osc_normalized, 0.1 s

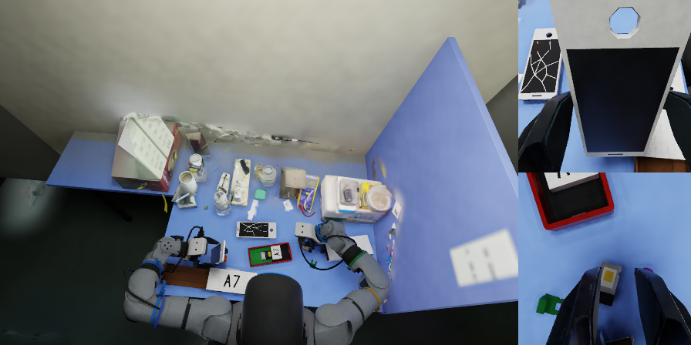R 280 -123 61, 2 40 -92, 100 -9 -2, 24. L 188 185 144, 6 -84 -54, -100 -5 -3, 64. Camera 6 42 1026, 50 2 -87, 8 -100 2

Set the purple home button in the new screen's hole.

[0.024, -0.024, -0.016, -0.014, 0.001, -0.003, 0.41, 0.004, -0.014, 0.006, -0.032, 0.000, 0.002, -0.28]
